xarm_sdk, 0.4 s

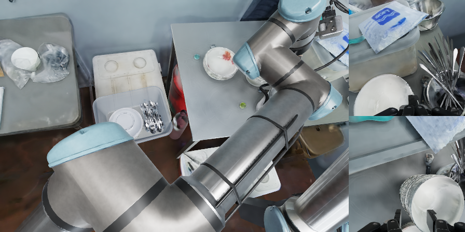R 676 -491 262, -23 3 -97, -93 30 23, 42. L 534 -435 255, 8 -63 -77, -96 15 -23, 0. Camera 259 88 701, 31 -18 -93, -22 -97 11
right.set_servo_cartesian([676.1, -490.7, 261.7, 166.6, -2.3, -107.3])
right.set_gripper_position(411)
left.set_servo_cartesian([534.2, -435.0, 254.9, -163.1, -36.6, -109.4])
left.set_gripper_position(1)

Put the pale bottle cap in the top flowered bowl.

right.set_servo_cartesian([676.1, -491.5, 260.0, 166.5, -2.3, -107.3])
right.set_gripper_position(408)
left.set_servo_cartesian([547.4, -423.0, 250.4, -162.3, -35.5, -110.4])
left.set_gripper_position(0)
